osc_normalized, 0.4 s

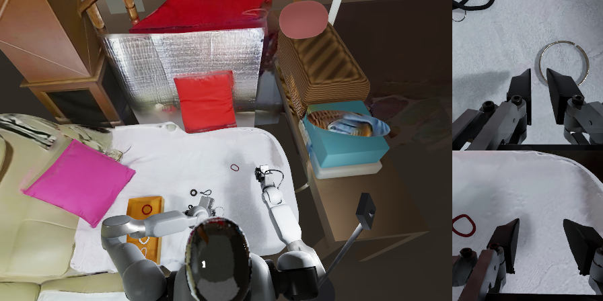R 662 -268 128, 87 0 -50, 0 -100 0, 44. L 457 46 57, 44 -20 -87, -42 -91 0, 18. Camera -90 -20 1433, 57 -3 -82, -10 -99 -3

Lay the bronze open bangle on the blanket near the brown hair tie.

[0.000, 0.000, 0.000, 0.000, 0.000, 0.000, 0.10, 0.030, -0.037, -0.083, -0.015, -0.016, -0.038, 0.62]
